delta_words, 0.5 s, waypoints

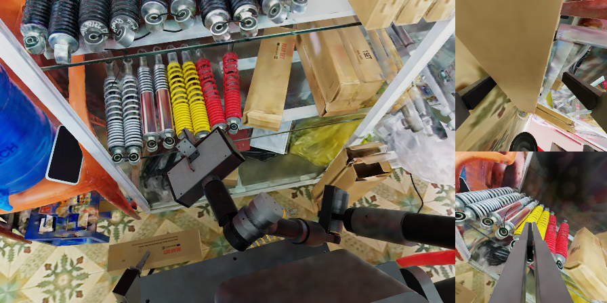R -95 596 349, -38 33 86, 75 -43 50, 0. L -282 1148 130, 31 39 87, -8 -90 43, 82. Camera 1210, 0 89 45, 100 0 0

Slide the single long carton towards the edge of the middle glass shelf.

R left 1 tipaway 0 L left 5 near 25 tipaway 0 close 1
